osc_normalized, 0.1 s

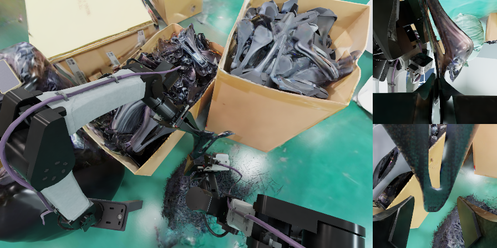R 218 13 432, 94 23 -27, 12 -92 -37, 63. L 267 24 563, -35 -65 -67, 89 -45 -3, 4. Camera 96 10 1063, 37 9 -93, 10 -99 -5

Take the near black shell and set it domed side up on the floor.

[0.012, 0.006, -0.003, 0.000, 0.000, 0.000, -0.45, 0.000, 0.000, 0.000, 0.000, 0.000, 0.000, 1.00]
